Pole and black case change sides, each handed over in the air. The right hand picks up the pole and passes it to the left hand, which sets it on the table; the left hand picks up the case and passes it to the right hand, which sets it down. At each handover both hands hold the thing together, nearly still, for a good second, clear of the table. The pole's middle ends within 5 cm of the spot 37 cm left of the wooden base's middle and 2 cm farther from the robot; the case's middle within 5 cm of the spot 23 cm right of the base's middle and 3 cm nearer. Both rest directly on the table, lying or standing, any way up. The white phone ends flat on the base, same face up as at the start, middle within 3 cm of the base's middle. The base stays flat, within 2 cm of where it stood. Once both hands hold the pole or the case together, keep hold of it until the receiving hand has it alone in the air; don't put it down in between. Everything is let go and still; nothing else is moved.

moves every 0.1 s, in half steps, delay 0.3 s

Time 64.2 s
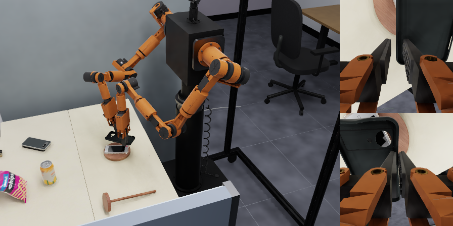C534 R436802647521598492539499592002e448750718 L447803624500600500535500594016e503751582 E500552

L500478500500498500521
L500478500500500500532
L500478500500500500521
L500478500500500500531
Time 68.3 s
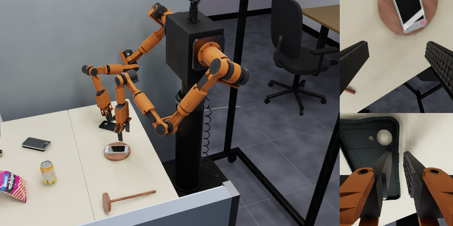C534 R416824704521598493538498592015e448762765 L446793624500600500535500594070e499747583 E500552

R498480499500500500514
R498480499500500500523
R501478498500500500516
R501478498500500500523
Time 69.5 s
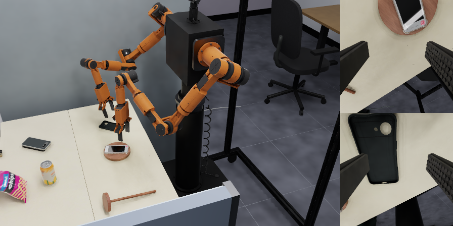C534 R417813704521597494538498592070e445759764 L446793624500600500535500594070e499747583 E500552

hold
hold
hold
hold
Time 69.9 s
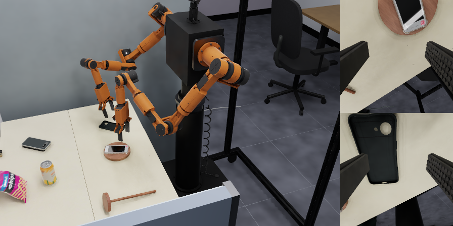C534 R417813704521597494538498592070e445759764 L446793624500600500535500594070e499747583 E500552

hold
hold
hold
hold
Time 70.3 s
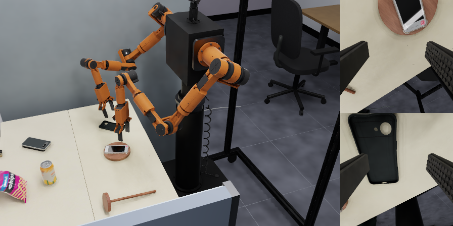C534 R417813704521597494538498592070e445759764 L446793624500600500535500594070e499747583 E500552

hold
hold
hold
hold
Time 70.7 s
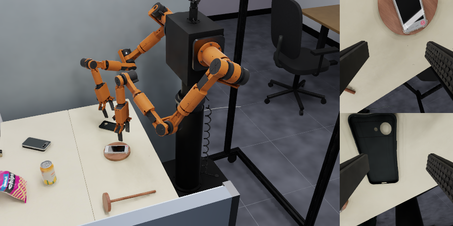C534 R417813704521597494538498592070e445759764 L446793624500600500535500594070e499747583 E500552

done
